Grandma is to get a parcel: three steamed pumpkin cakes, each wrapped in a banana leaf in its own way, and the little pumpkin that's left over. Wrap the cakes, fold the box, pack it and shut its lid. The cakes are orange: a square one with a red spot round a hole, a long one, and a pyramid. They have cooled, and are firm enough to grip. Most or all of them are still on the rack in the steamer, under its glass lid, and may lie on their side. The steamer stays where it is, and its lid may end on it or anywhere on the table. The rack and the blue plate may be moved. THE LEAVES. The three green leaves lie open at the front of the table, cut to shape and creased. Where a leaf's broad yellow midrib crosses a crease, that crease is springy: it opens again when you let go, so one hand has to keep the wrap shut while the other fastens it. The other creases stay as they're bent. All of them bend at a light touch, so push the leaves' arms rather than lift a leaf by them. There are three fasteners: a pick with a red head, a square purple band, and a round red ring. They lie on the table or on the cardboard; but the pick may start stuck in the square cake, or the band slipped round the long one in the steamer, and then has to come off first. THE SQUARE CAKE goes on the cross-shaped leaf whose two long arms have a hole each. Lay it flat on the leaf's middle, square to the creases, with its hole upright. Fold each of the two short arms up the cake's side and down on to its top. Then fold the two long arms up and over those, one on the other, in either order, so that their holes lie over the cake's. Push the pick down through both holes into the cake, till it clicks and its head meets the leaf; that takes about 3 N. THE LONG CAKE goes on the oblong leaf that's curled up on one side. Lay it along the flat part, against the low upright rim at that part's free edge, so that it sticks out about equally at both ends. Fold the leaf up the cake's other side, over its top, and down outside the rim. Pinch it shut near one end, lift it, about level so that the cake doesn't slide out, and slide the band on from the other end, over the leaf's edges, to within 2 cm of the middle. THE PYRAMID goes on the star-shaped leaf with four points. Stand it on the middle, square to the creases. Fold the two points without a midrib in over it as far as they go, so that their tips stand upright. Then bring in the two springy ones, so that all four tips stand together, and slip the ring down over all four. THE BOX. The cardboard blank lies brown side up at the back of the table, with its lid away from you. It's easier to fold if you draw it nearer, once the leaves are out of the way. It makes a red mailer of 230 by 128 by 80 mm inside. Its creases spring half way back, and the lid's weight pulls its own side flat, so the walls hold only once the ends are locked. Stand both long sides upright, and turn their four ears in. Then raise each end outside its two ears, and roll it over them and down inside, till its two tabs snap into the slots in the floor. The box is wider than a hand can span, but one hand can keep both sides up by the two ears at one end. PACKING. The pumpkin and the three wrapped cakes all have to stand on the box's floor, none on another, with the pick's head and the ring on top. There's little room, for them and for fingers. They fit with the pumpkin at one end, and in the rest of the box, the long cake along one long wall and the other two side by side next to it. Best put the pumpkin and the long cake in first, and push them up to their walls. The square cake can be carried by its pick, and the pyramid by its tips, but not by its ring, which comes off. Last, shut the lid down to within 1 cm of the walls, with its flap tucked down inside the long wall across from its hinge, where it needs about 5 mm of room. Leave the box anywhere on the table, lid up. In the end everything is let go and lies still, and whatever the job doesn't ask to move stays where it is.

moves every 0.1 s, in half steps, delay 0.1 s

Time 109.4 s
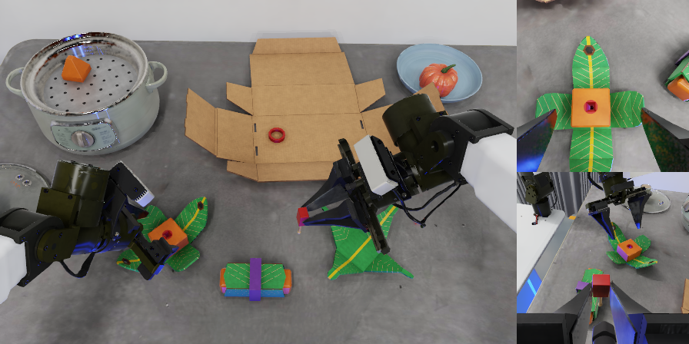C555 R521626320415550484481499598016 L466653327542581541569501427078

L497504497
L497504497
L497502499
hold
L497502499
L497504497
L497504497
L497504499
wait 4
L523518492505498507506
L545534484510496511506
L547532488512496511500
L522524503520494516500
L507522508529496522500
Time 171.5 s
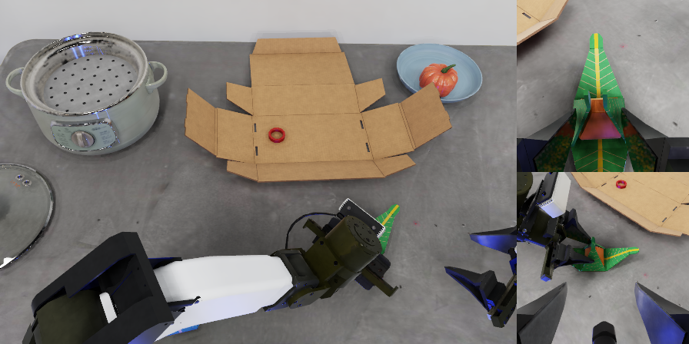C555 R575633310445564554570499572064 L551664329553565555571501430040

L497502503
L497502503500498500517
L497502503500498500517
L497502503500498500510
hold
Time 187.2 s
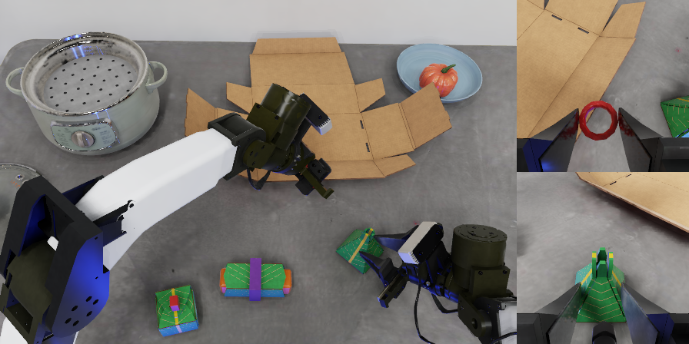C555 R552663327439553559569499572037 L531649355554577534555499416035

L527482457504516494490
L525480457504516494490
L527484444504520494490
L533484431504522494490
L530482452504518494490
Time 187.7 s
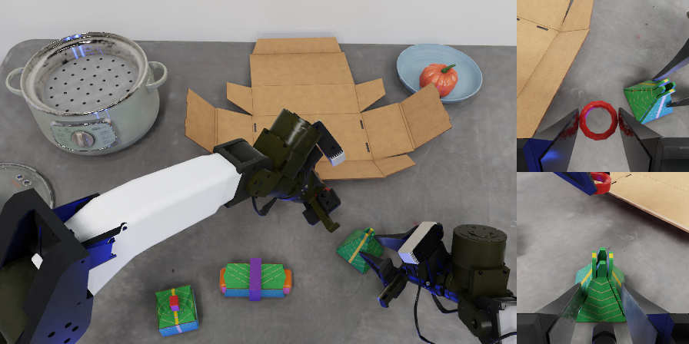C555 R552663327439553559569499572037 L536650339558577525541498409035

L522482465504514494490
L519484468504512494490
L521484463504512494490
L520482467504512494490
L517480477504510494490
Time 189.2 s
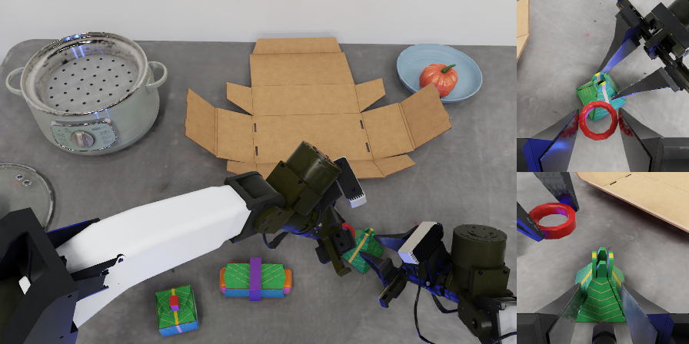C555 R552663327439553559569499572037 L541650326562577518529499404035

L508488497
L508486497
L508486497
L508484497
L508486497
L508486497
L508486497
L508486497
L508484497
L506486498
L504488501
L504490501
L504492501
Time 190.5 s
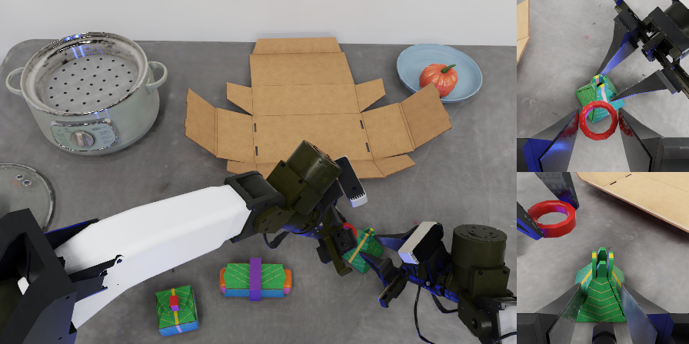C555 R552663327439553559569499572037 L541649326562576518528499404035

L504492499
L504492499
L504492499
L504492499
L504494499
L502494499
L502496499
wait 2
L521500505
L540502511
L549510513500500500490
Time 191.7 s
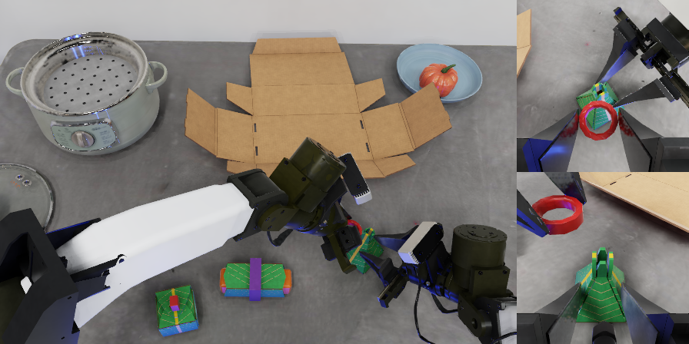C555 R552663327439553559569499572037 L545647327564575518527500404035

L543516513
L524512509
L510514505
L506518504
L503516503
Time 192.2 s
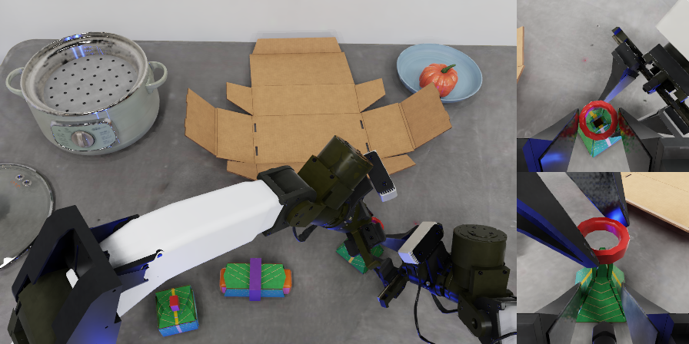C555 R552663327439553559569499572037 L552649328565574518526500404035

L503510503
L501514504
L499524504
L499522503
L499522503
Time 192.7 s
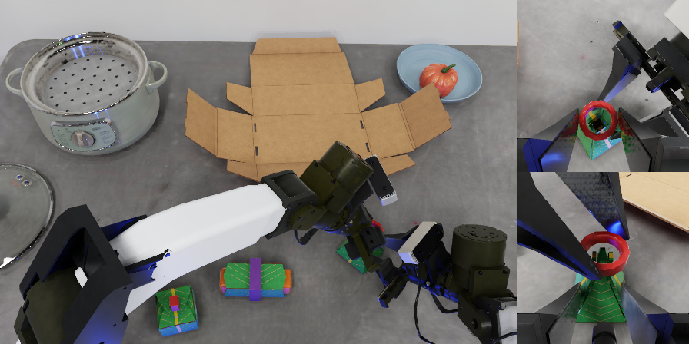C555 R552663327439553559569499572037 L553652328564575517527500404035

L499520504
L499522504
L499522504
L501524502
L501524502
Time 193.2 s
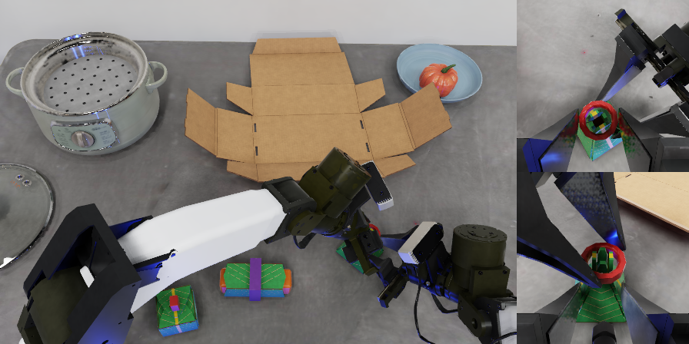C555 R552663327439553559569499572037 L553656329564575518527500404035

L501516502
L501510502
L501506502
L502506499499500498517
L500506500499500498517
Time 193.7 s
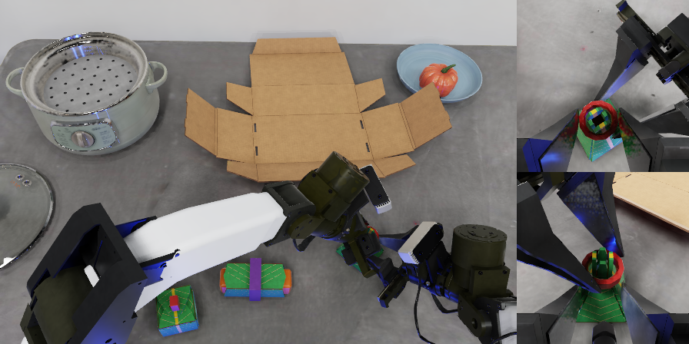C555 R552663327439553559569499572037 L553657329564575518527500404036

L502506499500500500513
L501504502
L500504500
L500506500
L498506501
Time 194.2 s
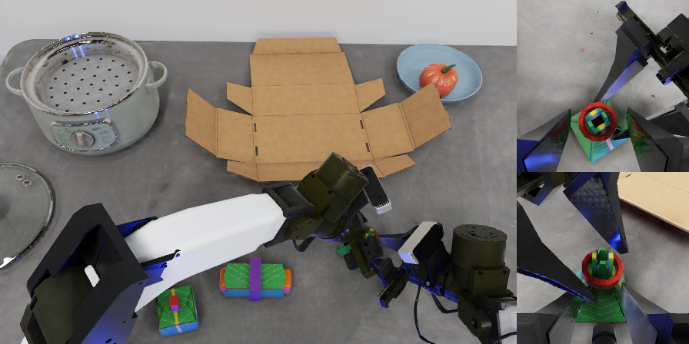C555 R552663327439553559569499572037 L553658329564574518527500404050

L498506501
L498506501
L498506501
L498506501
L498506501
L498504501
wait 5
L484478497
L468452494
L466444493
L468436507511502500500
L464438513519506506500
L460436520525506510500
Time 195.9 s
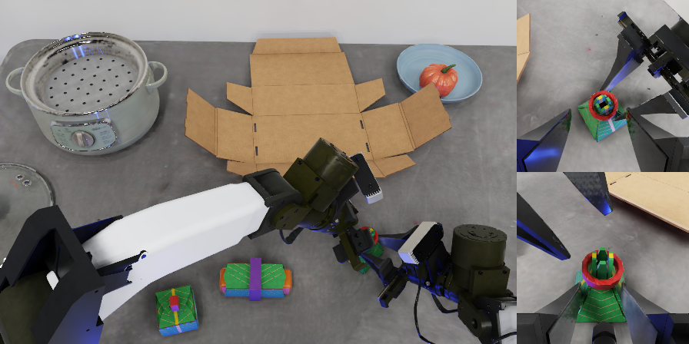C555 R552663327439553559569499572037 L546648329563575520528503404050

R499486496 L449444530530506513500
R495474491 L440460536534506513500
R493474492 L455478528525504510500
R472478474502496506500 L457496530527506510500
R453476455505494507500 L452510532529508509500
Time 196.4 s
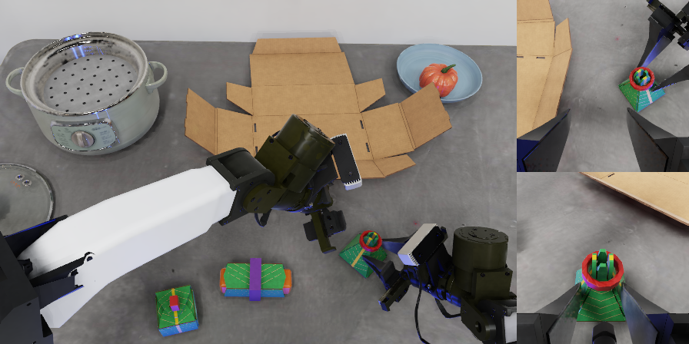C555 R553663324443557559571499570037 L535640335556576533523525406050

R453476457505494509500 L455508535528506507500
R454478459505496509500 L454504539530504507500
R450476454508498510500 L452506538532506508500
R453476457508496510500 L456504537530506508500
R454476459506498511500 L456504537530506508496
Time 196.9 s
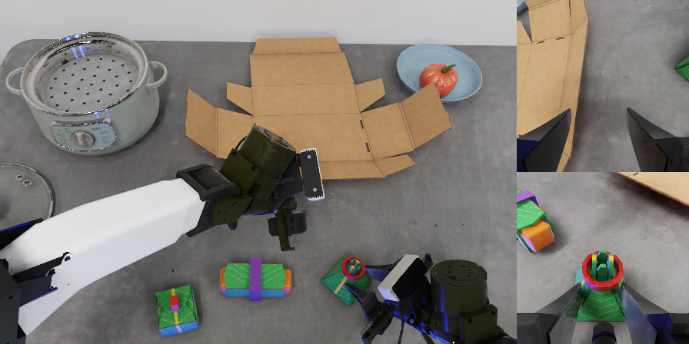C555 R544663312442557558570498571037 L522646342550573546516544412050

R449476452505498509500 L452506538532508508500
R453476457504498511500 L456506537530506507500
R463478466504500511500 L463500534527506505500
R465480472504498511500 L472496529525506504500
R465480474502498512500 L473496526522504503500
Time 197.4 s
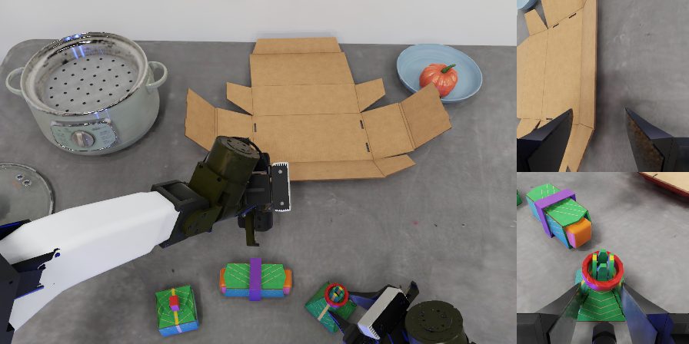C555 R536663301443557559570497571037 L510652349546568557507562421047

R469480477502498512500 L478494521518504502500
R473482482501496510500 L483492517515502501500
R476482485501496510500 L488492515513502502500
R477482489501496510500 L495490510510502499500
R481488494501494510500 L498488507508502497500
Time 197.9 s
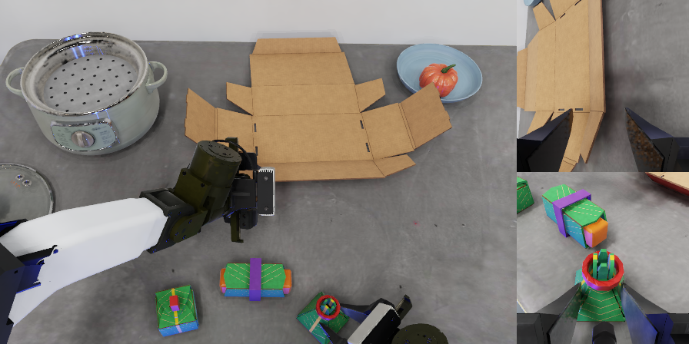C555 R533663297443556560571496570036 L505653353545563563503569428047

R483494495500494511500 L501488504
R483498495500494511500 L503488501
R485504493499494509500 L503490501
R487504492498494507500 L503490501
R488502489498494505500 L503488503
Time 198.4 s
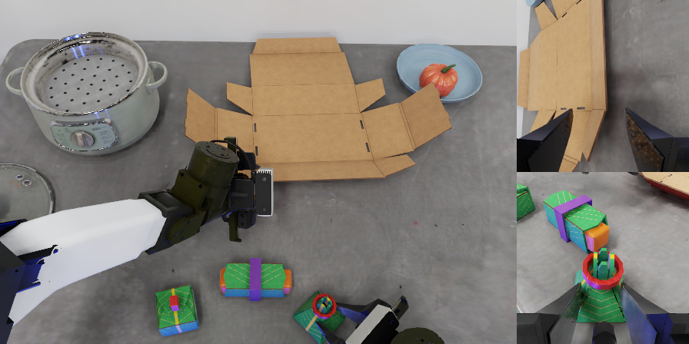C555 R532663298442552562572497570036 L505653353545563563503570429047

R490502489495492504500 L503488503
R492502488495492504526 L503488501
R492504488495492504526 L503490501
R488496491498492505516 L504490501
R482480498501494510500 L504488501
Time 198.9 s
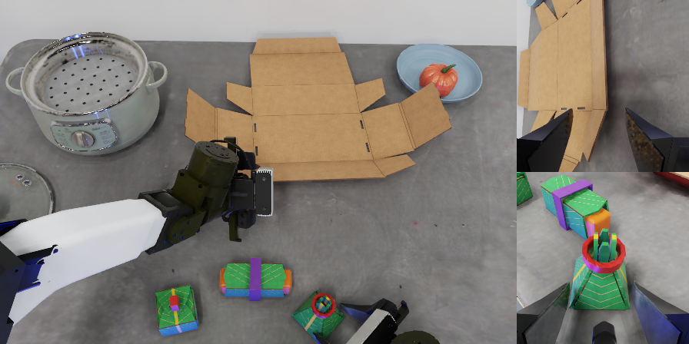C555 R533667296443556560571497570060 L505653353545563564503570429047

R482478498501494510500 L503488501
R480478498501494510500 L503488501
R480478498502494512500 L503488501
R478476499502494512500 L504488501
R478476499502494512500 L503488501
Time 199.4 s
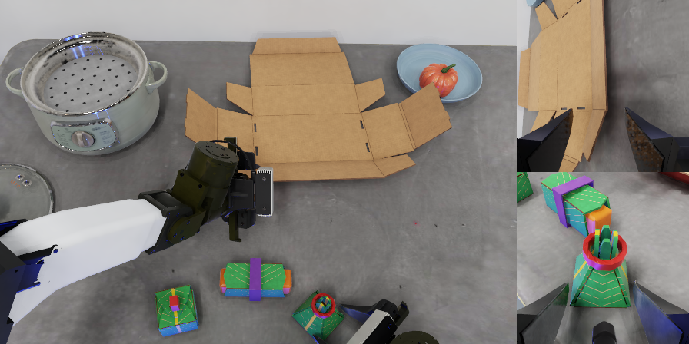C555 R533667296443557560571497570061 L505653353545562564503570429047

R481476500502494512500 L503492501
R481476500502494512500 L504492501
R481476500502494512500 L504492501
R481476500502494512500 L503492501
R481476500502494512500 L503492501
R480476498504494511500 L503492501
R480476498504494511500 L504492501
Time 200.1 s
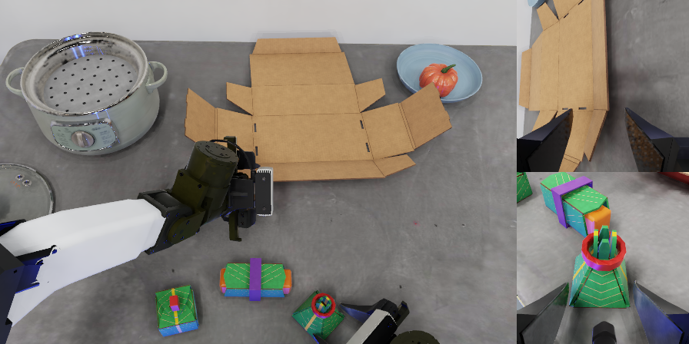C555 R533667296443557560571497570061 L505653353545562564503571429047

R481476500502494512500 L504492501
R481476500502494512500 L503494501
R481476500502494512500 L503494501
R481476500502494512500 L503494501
R481478500502494512500 L503494501
R480476498502494512500 L503494501
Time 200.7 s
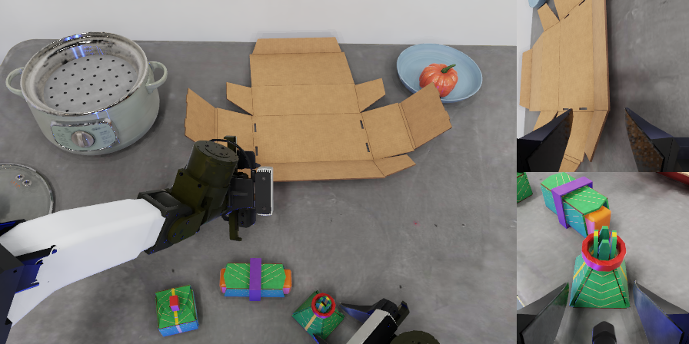C555 R533667296443557560571497570061 L505653353546562564503571429047

R480476498504494511500 L502496499
R480478498502494512500
R481478500502494512500
R481478500502494512500
R481478500502494512500
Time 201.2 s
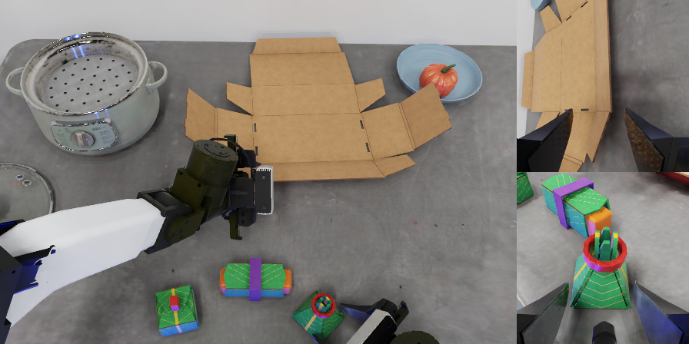C555 R533667296443556560571497570061 L505652354546561564503571430047

R481478500501494510500
R482478498501494510500
R482478498502494512500
R480476498504494511500
R478476499502494512500
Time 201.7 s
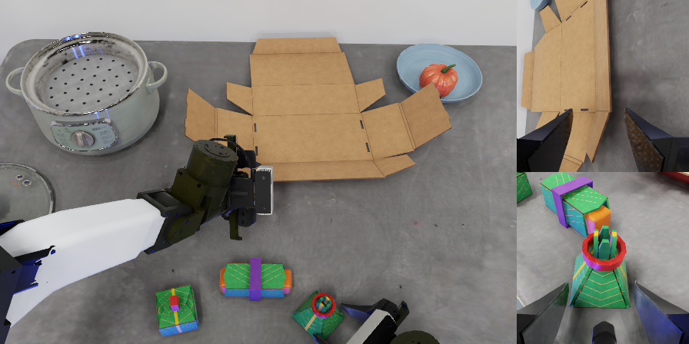C555 R533667296443557560571497570061 L505652353546561564503571430047

R481478500502494512500
R481476500502494512500
R481476500502494512500
R481476500502494512500
R480476498502494512500
R480478498502494512500
R480478498501494510500
R485448495501494510500 L509520520
R490422489501494510500 L519540542500498500500
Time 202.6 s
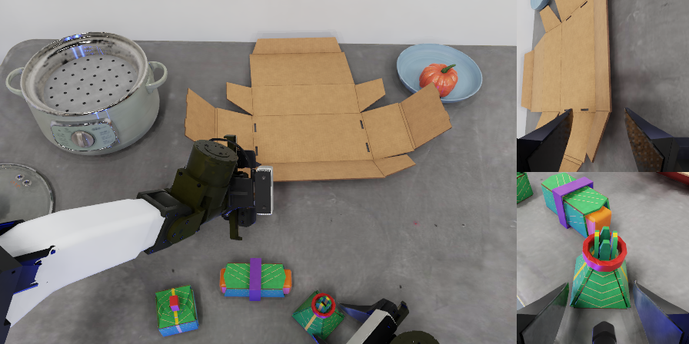C555 R533666296443556560571497570061 L506652354546561564503571430047

R495424487501494508500 L517546543
R500432487498494505500 L513534531
R497420491498496505500 L513520525
R493412492498494507500 L512518521
R511426507498488505500 L509520520
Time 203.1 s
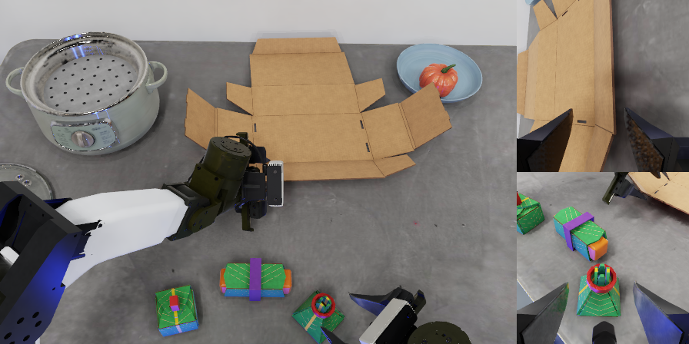C555 R534650295443556560571497571061 L510660362546561564504571430047

R529436522499480503500 L511522519
R531436523500470500500 L512522521
R509450507503472503500 L507516513
R512456509503470503491 L500508506499498503476
R528454524503470501491 L498502505498498501476
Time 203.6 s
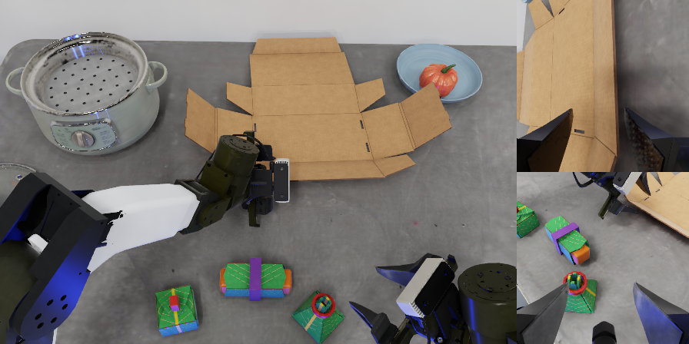C555 R543641301441561553566498575059 L513663365546561564504571430041

R535444532504466501495 L498502505499498503487
R517454517510470503500 L495504504
R519456519509470501494 L496502506498498501477
R530452530506470500494 L496502506498498501477
R535448534506470500500 L496500508498498501491
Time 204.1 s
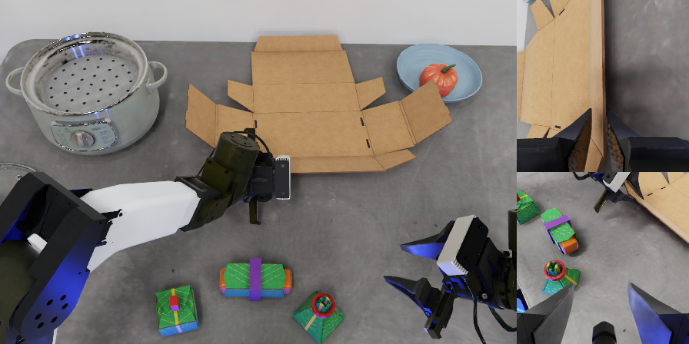C555 R555634309437567540553499585048 L513662367546561565504571430003

R521458522507474502500 L496506501
R515462518508478504495 L496506501
R515462520508480504495 L496508501
R514462521508484506500 L496508501
R508466518506486506500 L496508501
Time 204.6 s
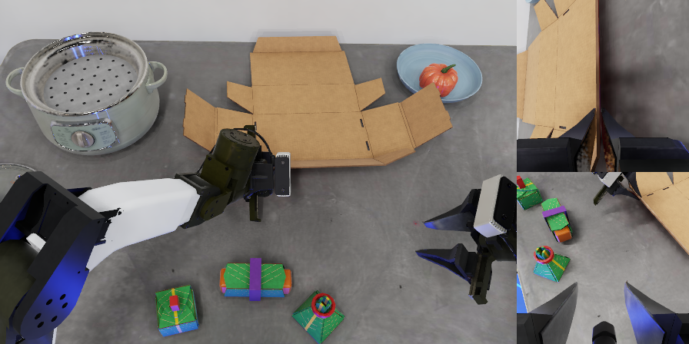C555 R563630314436570531542499591043 L513661367546561565504571430003

R503468516507488508500 L496508501
R501470515509490507500 L496508501
R498470513509492507500 L496508499
R499472515509492507500 L496506499
R501472515507494508500 L496506499
